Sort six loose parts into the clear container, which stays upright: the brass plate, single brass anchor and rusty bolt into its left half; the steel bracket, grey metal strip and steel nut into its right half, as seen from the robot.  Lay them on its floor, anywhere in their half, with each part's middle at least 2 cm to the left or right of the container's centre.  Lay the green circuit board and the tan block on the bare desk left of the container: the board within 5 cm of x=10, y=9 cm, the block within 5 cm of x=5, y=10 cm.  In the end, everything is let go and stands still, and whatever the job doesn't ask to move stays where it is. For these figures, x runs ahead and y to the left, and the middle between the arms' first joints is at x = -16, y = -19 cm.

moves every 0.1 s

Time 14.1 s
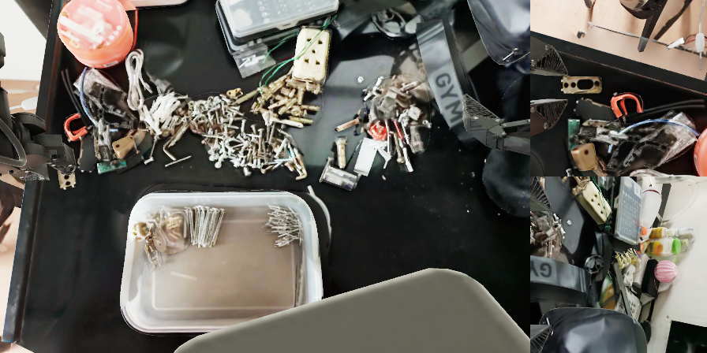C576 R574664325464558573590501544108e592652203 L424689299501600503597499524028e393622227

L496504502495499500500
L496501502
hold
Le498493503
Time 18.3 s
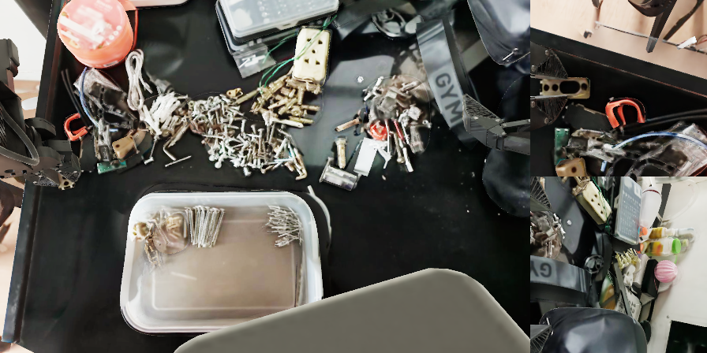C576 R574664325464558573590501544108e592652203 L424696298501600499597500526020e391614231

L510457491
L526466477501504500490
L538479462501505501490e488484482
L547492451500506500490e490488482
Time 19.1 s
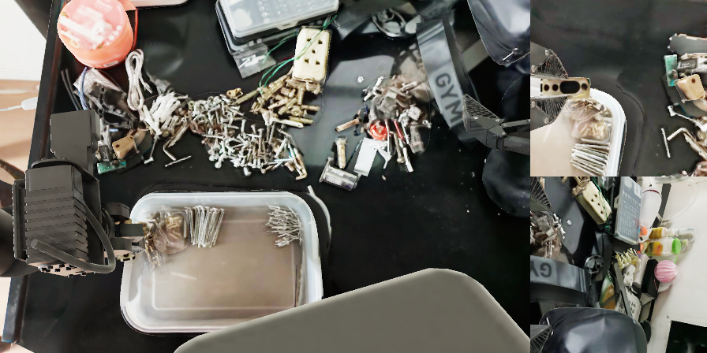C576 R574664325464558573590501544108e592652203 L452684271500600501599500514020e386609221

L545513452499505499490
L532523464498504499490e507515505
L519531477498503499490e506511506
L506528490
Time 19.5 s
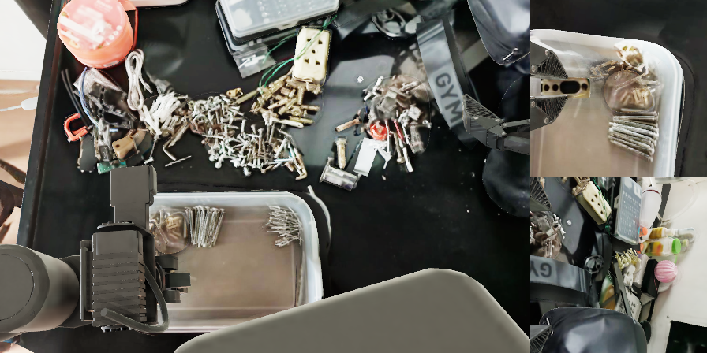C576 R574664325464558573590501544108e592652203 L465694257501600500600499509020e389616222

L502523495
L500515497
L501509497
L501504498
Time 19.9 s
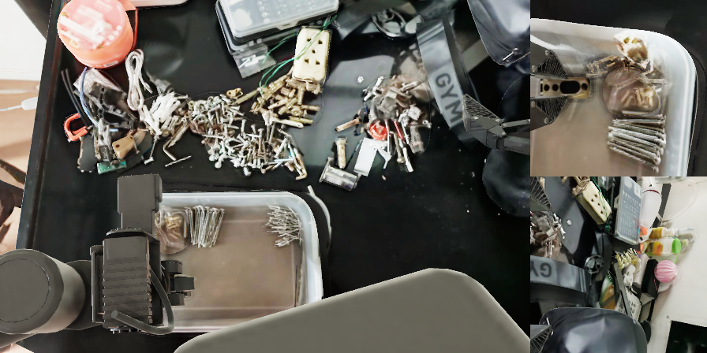C576 R574664325464558573590501544108e592652203 L465700256500600500600500509020e390618222

L501502499e500497504
Le499496504
hold
hold
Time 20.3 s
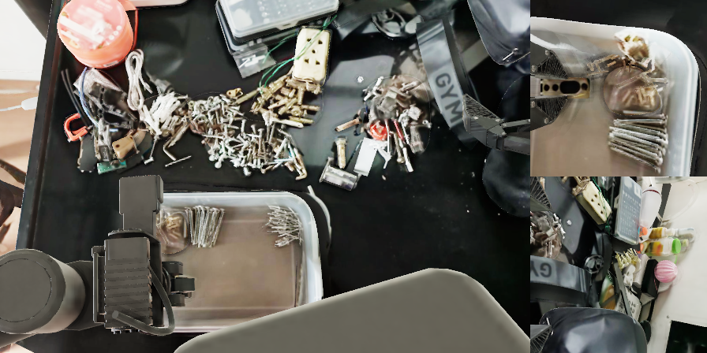C576 R574664325464558573590501544108e592652203 L465700256500600500600500508020e390617223

hold
L501499500500501500515
L500499500500501500515
L500490499500500500512
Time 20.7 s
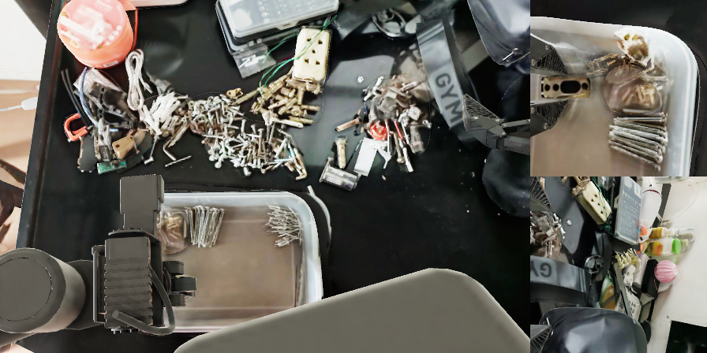C576 R574664325464558573590501544108e592652203 L466699256501600499600500508031e389616224

L500481499500500500505
L497468509501498500500e494482506
L494459518501496500500e493477509
L485470542502491501500
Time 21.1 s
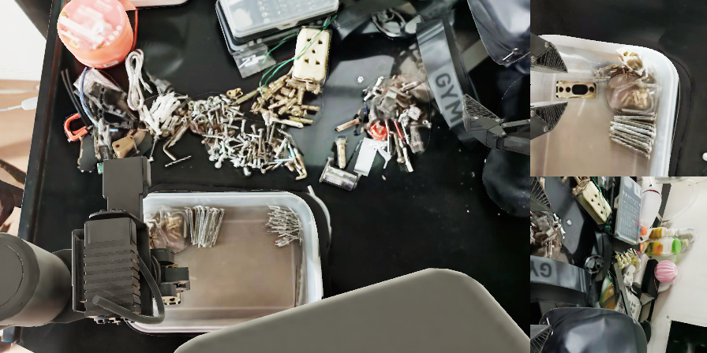C576 R574664325464558573590501544108e592652203 L464688260501600498599499513033e388611226

L479484561502487501500
L475493569501485501500
L476496569501484500500
L476498567501484500500
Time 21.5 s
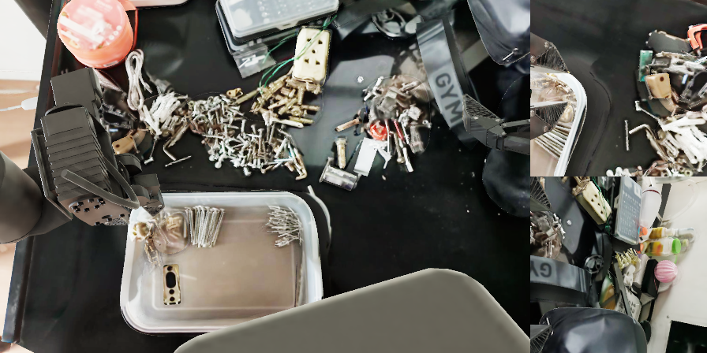C576 R574664325464558573590501544108e592652203 L454685286501600499594500534033e390608234

L477499565501485501500
L481501555501488501500e511492525
L484503544501491500500e510491522
L487507530501495501500
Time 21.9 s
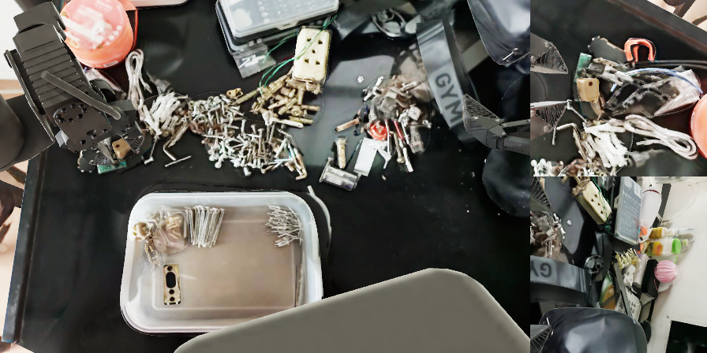C576 R574664325464558573590501544108e592652203 L447686307501600500588500548033e394606243

L492511520500497500500
L497511509
L498508503500498500500
L500505499e500495503
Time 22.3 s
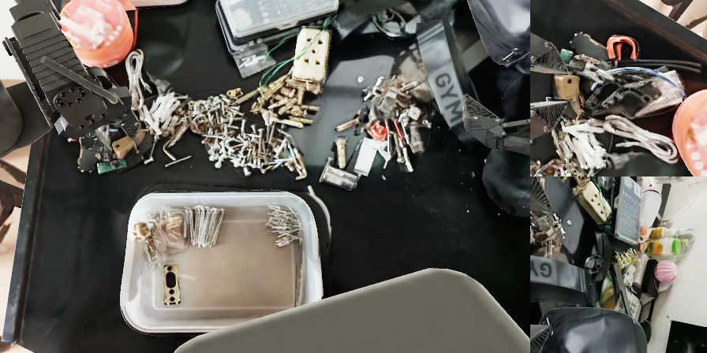C576 R574664325464558573590501544108e592652203 L446690311501600500586499551033e396607245

L500503498e500494503
hold
hold
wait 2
L502506499500502500509
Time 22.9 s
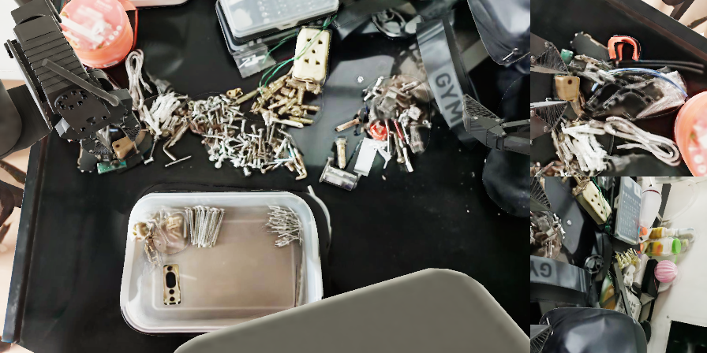C576 R574664325464558573590501544108e592652203 L446690310501600500586499551033e395606245

L504511498500504500509
L503510498499503500506
L501510498
L500510499
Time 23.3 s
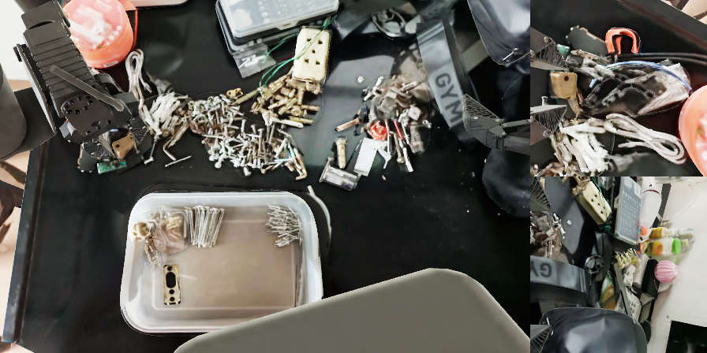C576 R574664325464558573590501544108e592652203 L446694311501600500588499548041e396607246

L500510498e502497503
L500509498e501496504
L499507500
L499506501
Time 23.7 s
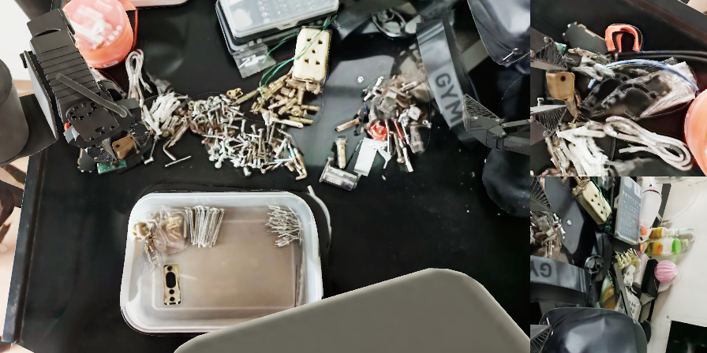C576 R574664325464558573590501544108e592652203 L447697310501600500588499548041e397606247

L500505500
L500506499
L500505499
L500503499
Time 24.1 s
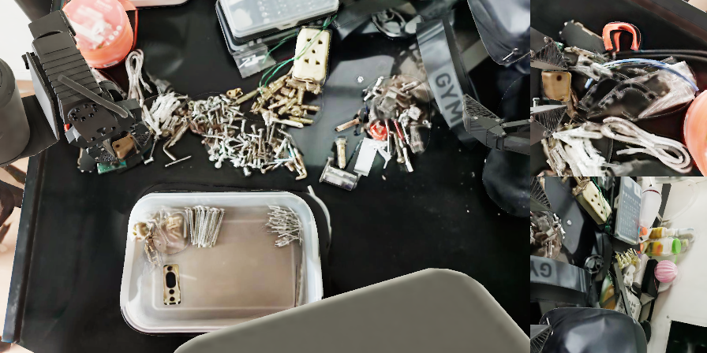C576 R574664325464558573590501544108e592652203 L446698310501600500588499548041e397607247

hold
L501501499
hold
L500501499
L500501499
L500501499
L500501499
L500501499
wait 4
L500500500500500501460
L500500500500500501460
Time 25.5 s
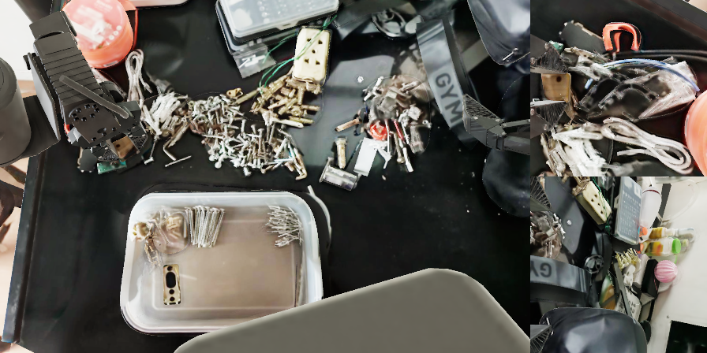C576 R574664325464558573590501544108e592652203 L446698310500600500588500548030e397607248

L501500500500500500470
L500501499500500500472
L500501499500500500472
L500500499500500500472
L500492499
L500483499
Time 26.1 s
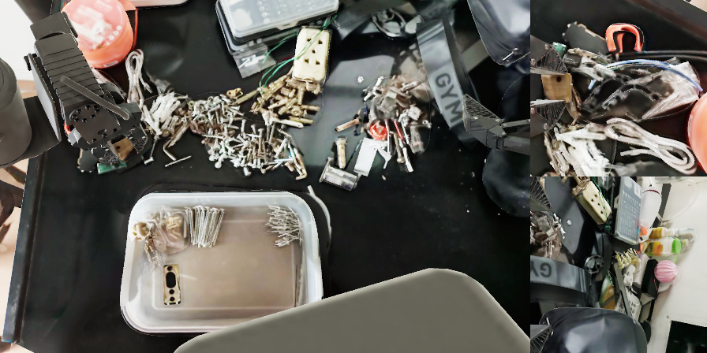C576 R574664325464558573590501544108e592652203 L446697309500600499588500547030e396606246

L497473491
L494468480
L489478461
L486488448
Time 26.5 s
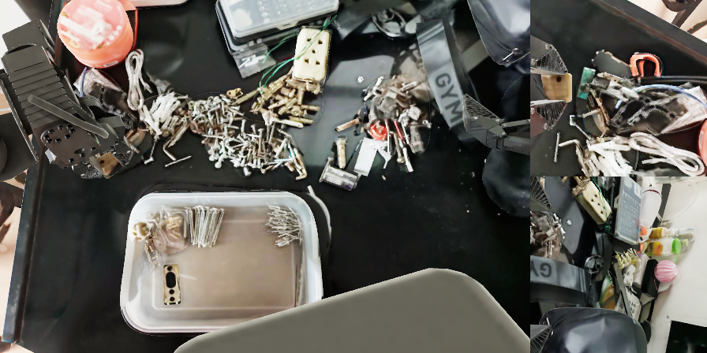C576 R574664325464558573590501544108e592652203 L444688301500600500588500548030e391602239

L483496439
L485500436
L485501436
L485500436
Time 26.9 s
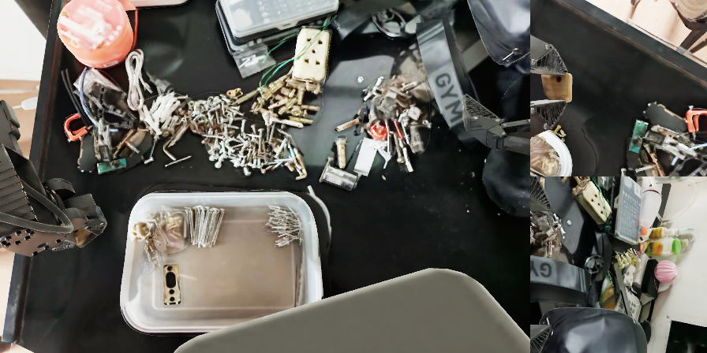C576 R574664325464558573590501544108e592652203 L436687273500600500588500548030e382597214

L486503440
L487506442
L491514456
L495521469
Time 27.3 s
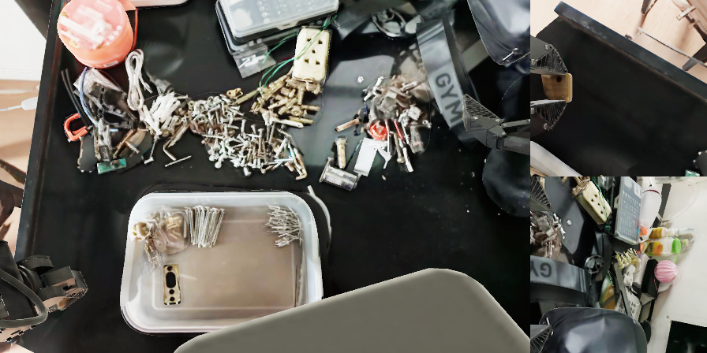C576 R574664325464558573590501544108e592652203 L431690255500600501588500548030e381591196

L498521483
L500519491
L500513498
L500508498
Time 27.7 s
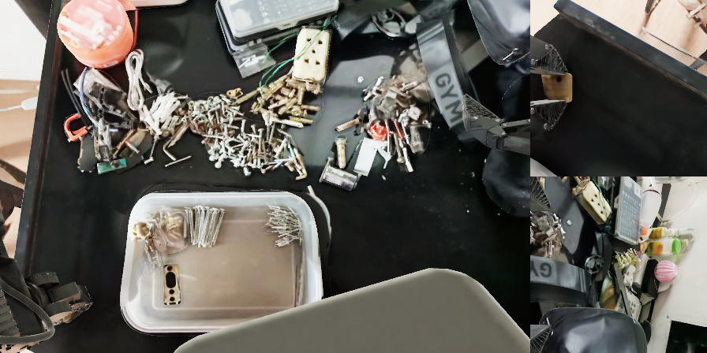C576 R574664325464558573590501544108e592652203 L431697250500600500588500547030e381592195

L500504500
hold
hold
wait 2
L500500500500500500522
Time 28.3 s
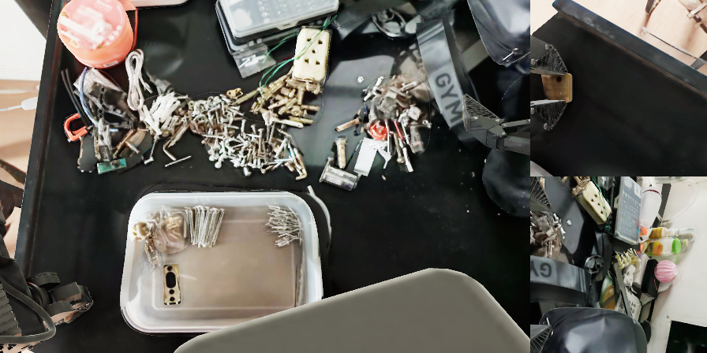C576 R574664325464558573590501544108e592652203 L431698250500600500588500548030e381592195

L500499500500500500522
L500491500500500500518
L500483500500500500507
L502480517501503500500
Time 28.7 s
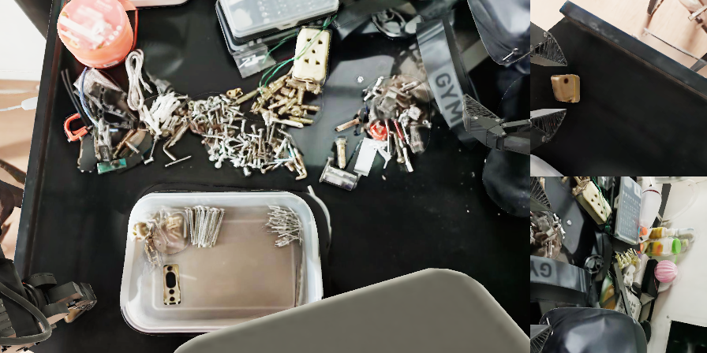C576 R574664325464558573590501544108e592652203 L431694250501600499588500547049e381592196

L505480532501505500500
L507486551502508500500
L509493560502510500500
L509497565501512501500
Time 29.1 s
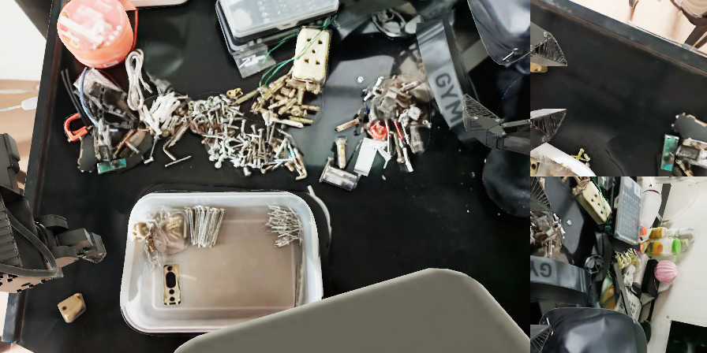C576 R574664325464558573590501544108e592652203 L435690269501600499593500536049e382596212

L509498565501513501500
L509497562501511500500
L508497558501510500500e519512548
L506497547501507500500e518510538
